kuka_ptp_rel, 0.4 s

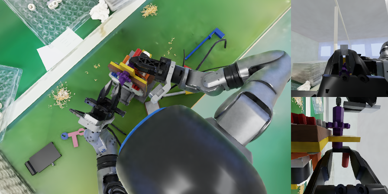R joints -10 -65 55 -31 -43 27 -34, 259 -109 189, 88 48 4, -5 1 100, 34. L joints -23 16 -33 23 -54 -46 -61, 240 -23 225, 20 -74 64, -96 -28 -2, 17. Camera 91 14 765, 14 -13 -98, -69 -72 0

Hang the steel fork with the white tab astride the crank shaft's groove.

R: GRIP(0.0)
L: PTP_REL {A1 -0.50, A2 -1.55, A3 0.48, A4 3.78, A5 -1.06, A6 -1.43, A7 -3.00}
L: GRIP(0.0)
